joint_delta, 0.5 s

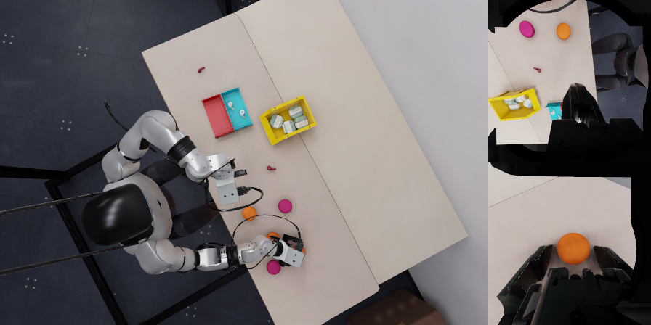R joints -33 -27 -13 26 42 34 -38, 371 -346 13, 58 -53 -63, -68 -74 0, 67. L joints -132 37 -91 4 -59 59 -65, 256 -18 204, 0 -21 -98, -99 15 -4, 0. Camera 290 -60 1077, 3 8 -100, 92 -40 0

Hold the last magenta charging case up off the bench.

R515496482406530568448501
